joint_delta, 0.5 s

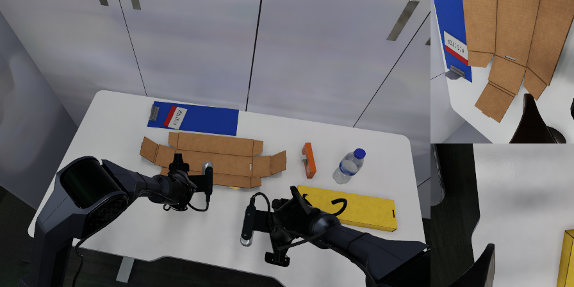R joints 38 105 -50 -11 33 -42, 253 -126 171, 11 -1 -99, 99 0 11, 99. L joints -37 124 -58 80 34 -31, 386 168 126, 54 25 -80, -80 -15 -58, 37. Camera 17 -16 958, 51 10 -85, 19 -98 0

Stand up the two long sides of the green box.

R500500500500500500501 L524627460653475340493
